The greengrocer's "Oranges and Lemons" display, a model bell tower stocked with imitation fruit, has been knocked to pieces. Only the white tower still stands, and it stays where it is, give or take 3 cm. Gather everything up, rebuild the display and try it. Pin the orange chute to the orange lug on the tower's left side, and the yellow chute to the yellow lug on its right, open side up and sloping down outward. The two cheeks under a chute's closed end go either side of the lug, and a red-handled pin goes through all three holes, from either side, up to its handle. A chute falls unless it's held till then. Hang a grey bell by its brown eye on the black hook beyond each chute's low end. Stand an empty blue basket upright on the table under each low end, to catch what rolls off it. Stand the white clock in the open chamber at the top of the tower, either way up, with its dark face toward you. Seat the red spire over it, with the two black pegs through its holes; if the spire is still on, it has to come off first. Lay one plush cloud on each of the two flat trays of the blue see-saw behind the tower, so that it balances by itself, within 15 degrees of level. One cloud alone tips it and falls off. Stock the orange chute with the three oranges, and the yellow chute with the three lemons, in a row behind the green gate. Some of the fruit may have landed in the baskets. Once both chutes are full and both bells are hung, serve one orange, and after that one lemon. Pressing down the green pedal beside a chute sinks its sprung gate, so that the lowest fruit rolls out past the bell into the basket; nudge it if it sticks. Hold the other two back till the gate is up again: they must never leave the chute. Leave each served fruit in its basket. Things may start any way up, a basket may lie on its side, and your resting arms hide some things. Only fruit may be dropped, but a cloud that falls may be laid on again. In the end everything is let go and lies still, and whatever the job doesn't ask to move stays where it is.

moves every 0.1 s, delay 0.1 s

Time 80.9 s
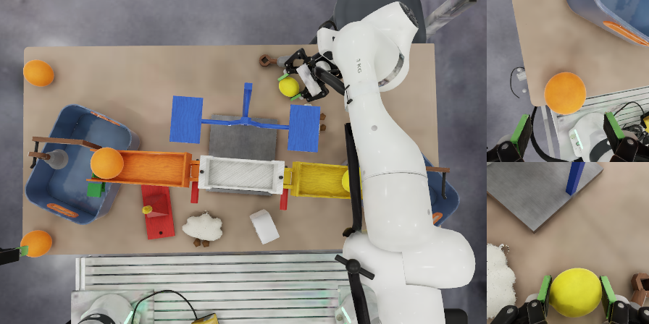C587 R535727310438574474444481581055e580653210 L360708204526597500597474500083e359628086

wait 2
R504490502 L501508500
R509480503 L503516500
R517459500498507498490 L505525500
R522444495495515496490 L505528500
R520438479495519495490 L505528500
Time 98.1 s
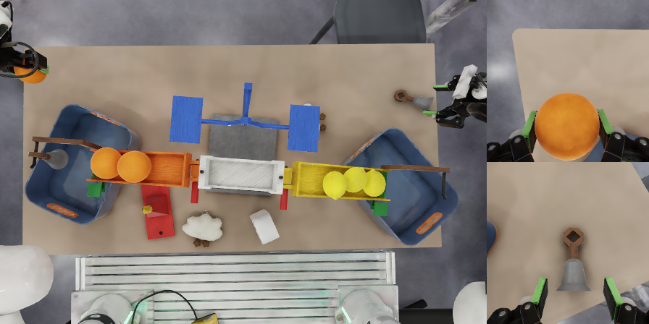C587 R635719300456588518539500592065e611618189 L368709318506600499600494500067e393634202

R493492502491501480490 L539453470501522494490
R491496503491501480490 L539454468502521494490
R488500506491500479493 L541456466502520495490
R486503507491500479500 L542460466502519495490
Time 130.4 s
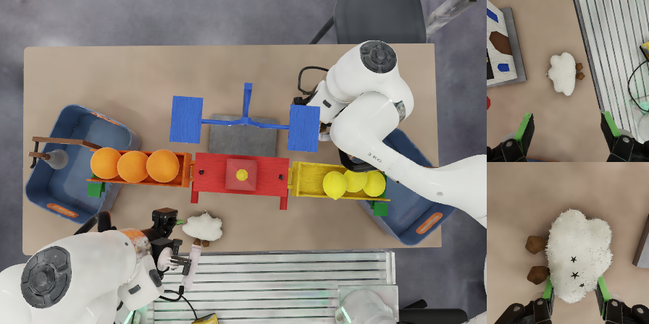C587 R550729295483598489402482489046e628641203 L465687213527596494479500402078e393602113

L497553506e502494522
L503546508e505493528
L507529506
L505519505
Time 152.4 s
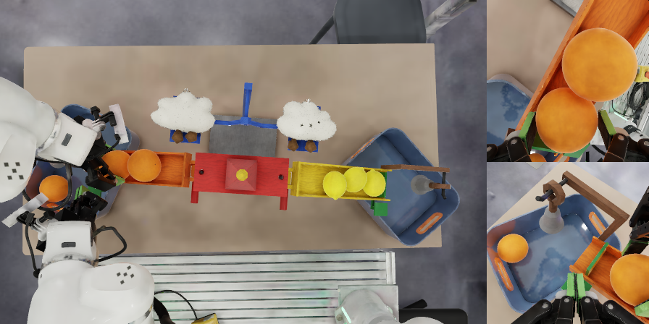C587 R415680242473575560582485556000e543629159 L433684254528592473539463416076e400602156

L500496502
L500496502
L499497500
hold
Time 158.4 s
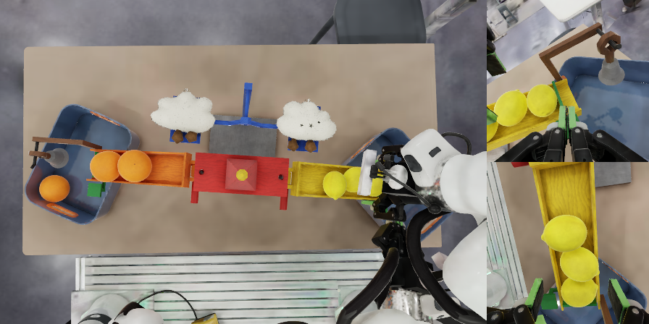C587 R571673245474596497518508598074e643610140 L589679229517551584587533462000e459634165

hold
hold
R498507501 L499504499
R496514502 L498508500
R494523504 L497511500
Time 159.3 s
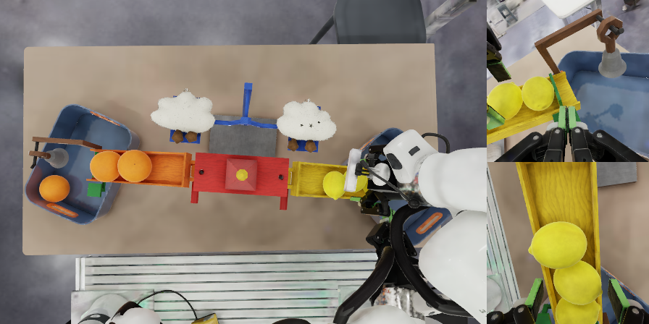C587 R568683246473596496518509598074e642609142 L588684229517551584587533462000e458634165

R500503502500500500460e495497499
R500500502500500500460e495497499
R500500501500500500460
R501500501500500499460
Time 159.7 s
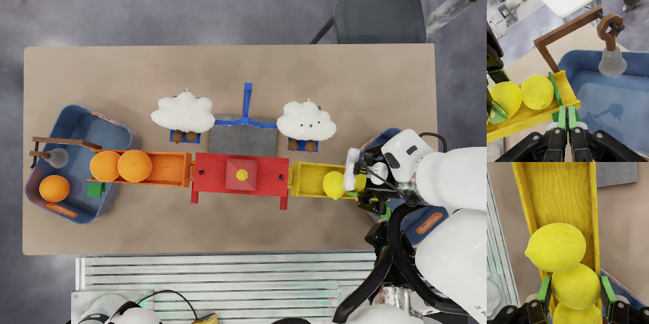C587 R568684246473596496518509598055e641608142 L588685229517551584587533462000e458634165

R500500501500500500460
R501500501500500500460
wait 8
L498506501
L496513501
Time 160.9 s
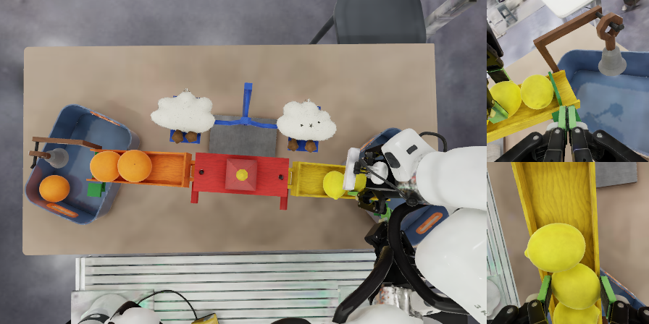C587 R568684247473596496518509598055e641608142 L588685229517551584587533462000e458634165

L495519501
L495520500
L495517500
L496514500
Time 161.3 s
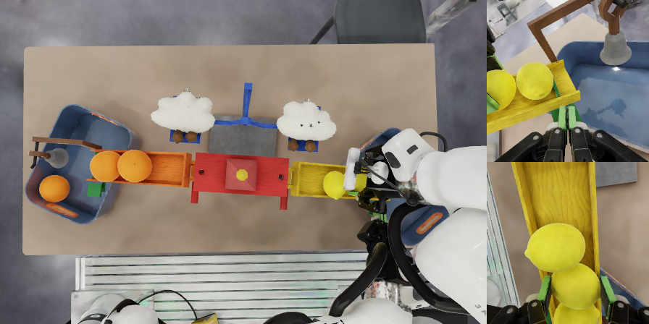C587 R568684247473596496518509598055e641608142 L586692229517551584587533462000e457634166

L498507500
L499503500
hold
hold
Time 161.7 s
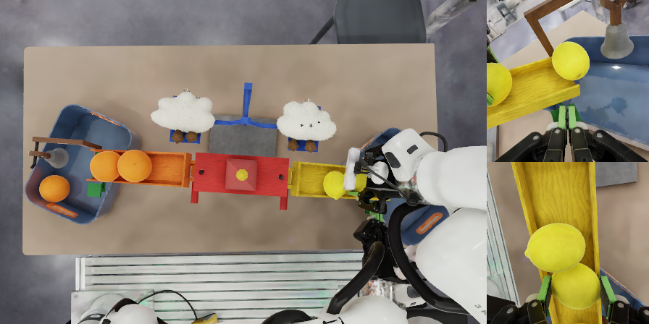C587 R568684247473596496518509598055e641608142 L585694229518551584587533462000e457634167

hold
hold
hold
hold
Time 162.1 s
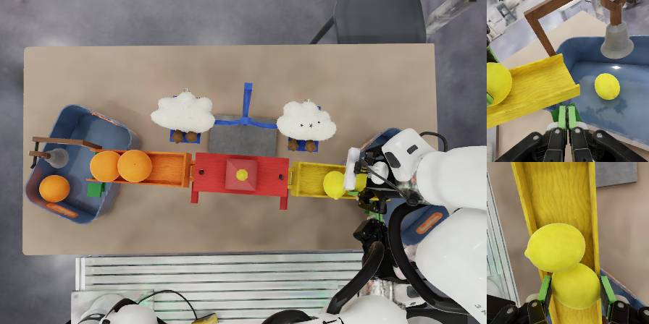C587 R568684247473596496518509598055e641608142 L585694229518550585587533462000e457634167

hold
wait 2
L502492500
L504483500
L508471500
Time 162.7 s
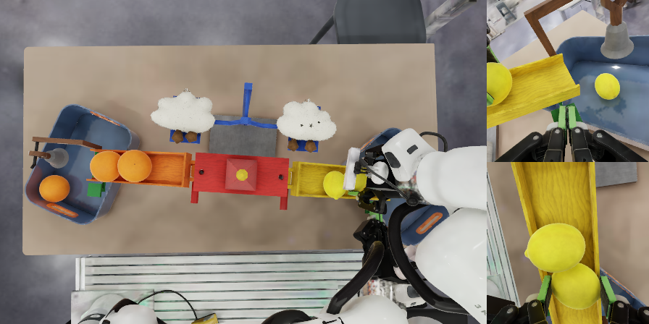C587 R568684247473596496518509598055e641608142 L585693229518551584587533462000e457633166

L509467499
R507503499 L508474499
R514505498 L506483500
R519507497 L504492501
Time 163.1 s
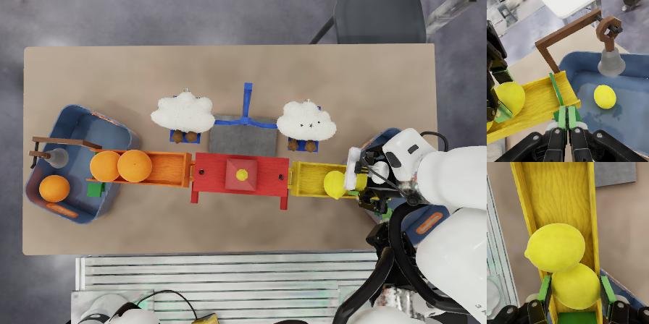C587 R569684247473596497518509598055e641608142 L588683229517551584587533462000e458633165

R518506497 L502496501
R509504498500500500525 L501497500
R503502498500500499525 L501497500
R499501498500500500525 L501497500
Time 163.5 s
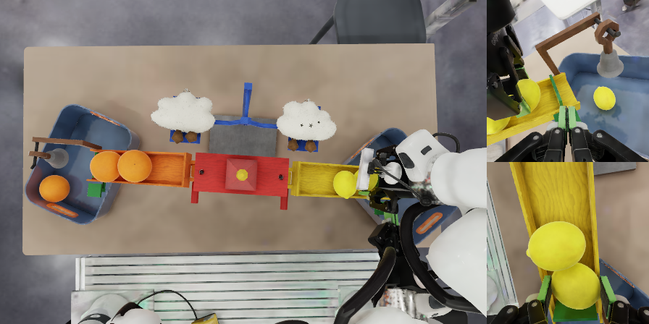C587 R575686247473596497518508598058e643610140 L588682229517551584587533462000e458634165

R498500498500500500518 L501497500
R498499497499500501510 L501497501
R498499496 L501498501
R499499497
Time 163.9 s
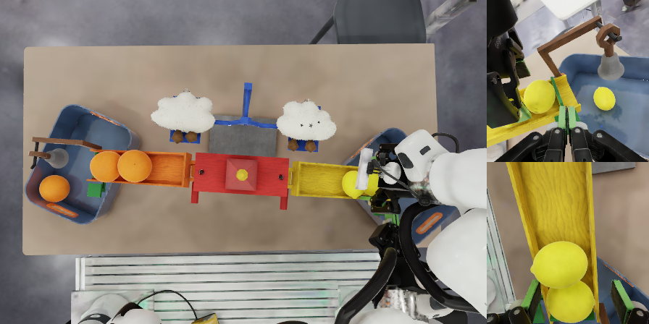C587 R575686247473596497519508598080e643610140 L589681229517551584587533462000e458634165

R500499498
hold
hold
hold
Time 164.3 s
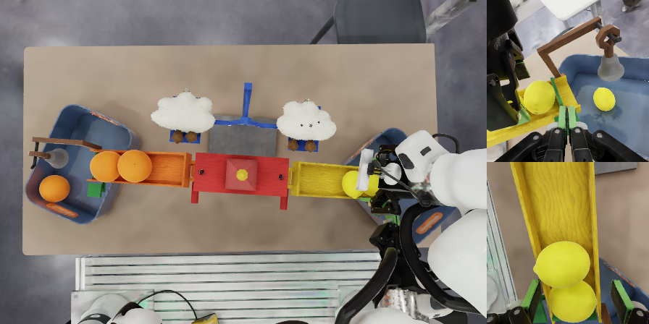C587 R574686246473596497518509598080e643610139 L589681229517551584587533462000e458634164

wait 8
R502490500 L498495491
R505480501 L496490482
R510466501 L492482471500500500540
R511462501 L490479466500500500540
R509469501 L491484473500500500540
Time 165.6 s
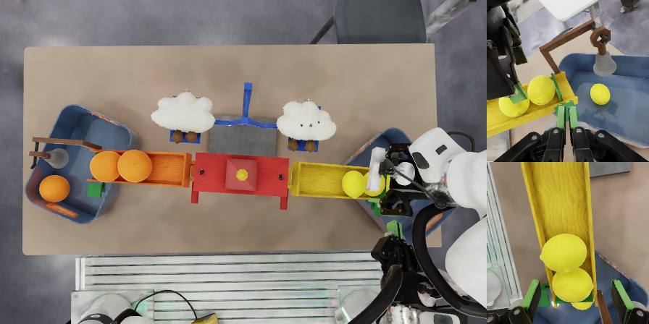C587 R577676246473596497519508598080e644610138 L588676221518551584586533462007e456630162

R506479501e492495497 L494491482500499500540
R502493501e492495498 L497498494499499500540
R501498501 L499500498499500500540
L499500500499500500540
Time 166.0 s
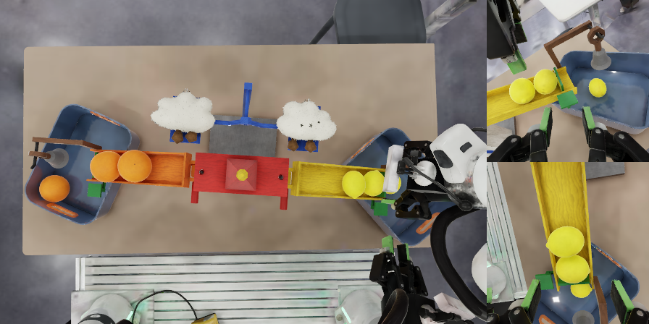C587 R579669246473596497519509598080e643609137 L586672214518550585587533462041e455627159

L499501499500500500538
L499500499500500500530
L499500499500500500521
L499499500500500500513
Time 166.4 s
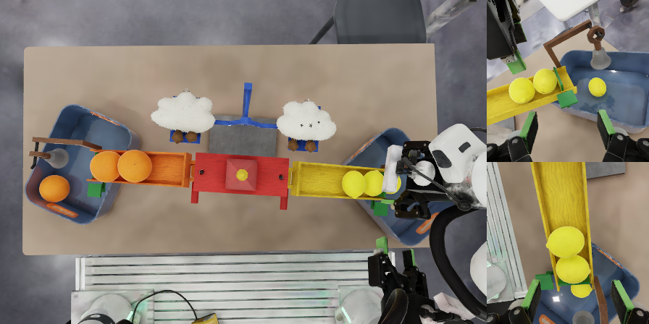C587 R579669246473596497519509598080e642609137 L586672214518551584586533462075e454627159

hold
hold
hold
hold
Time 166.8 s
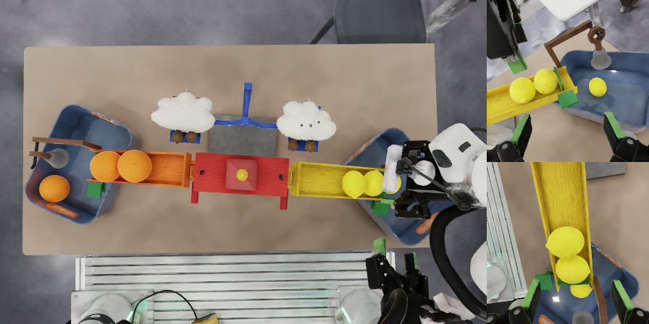C587 R579669247473596497518509598080e642609137 L586672214518551584586533462083e454627159

hold
hold
hold
hold
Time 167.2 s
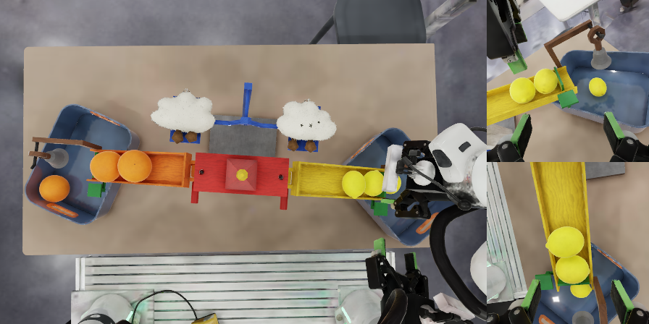C587 R579669247473596497518509598080e642609137 L586672214518551584586533462083e454627159

hold
hold
hold
hold
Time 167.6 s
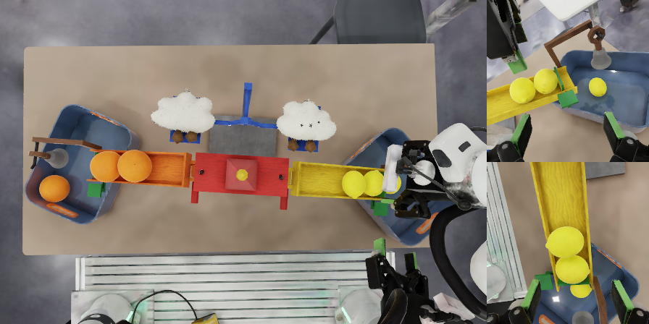C587 R579669247473596497518509598080e642609137 L586672214518551584586533462083e454627159

hold
hold
hold
hold
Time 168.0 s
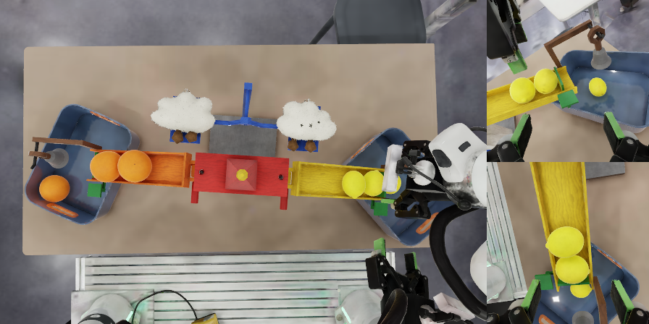C587 R579669247473596497518509598080e642609137 L586672214518551584586533462083e454627159

done
